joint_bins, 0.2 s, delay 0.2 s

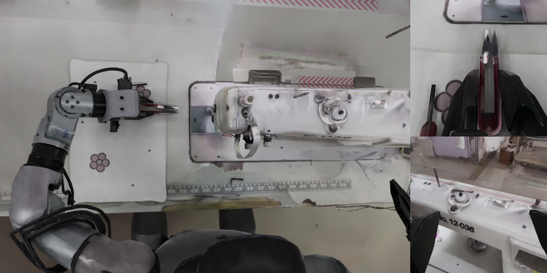R joints 26 -64 -110 -24 79 80 54, 170 -272 308, 87 41 -28, 41 -91 -3, 82. L joints -44 65 -46 21 -41 -12 -69, 268 128 18, 4 -85 -53, -100 -4 -1, 18. Camera 207 118 752, 1 -15 -99, 5 -99 15

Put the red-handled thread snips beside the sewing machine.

128 128 128 128 128 128 128 255 143 161 135 82 112 139 142 0
